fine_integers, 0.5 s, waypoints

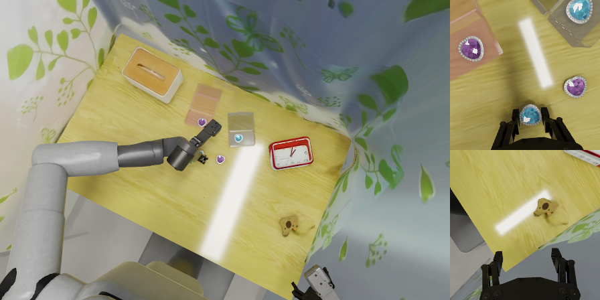R 207 -325 241, 22 38 -90, 86 -50 0, 72. L 413 123 24, 19 -5 -98, -24 -97 0, 33. Camera 308 -30 1096, 14 7 -99, 43 -90 0
20733,-32465,24116,-24783,-14274,-5748,7240,41273,12282,2356,30769,-3725,3115,3289

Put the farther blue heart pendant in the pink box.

20750,-32481,24129,-24783,-14260,-5759,7240,41787,12305,6421,30742,-3749,3323,2629
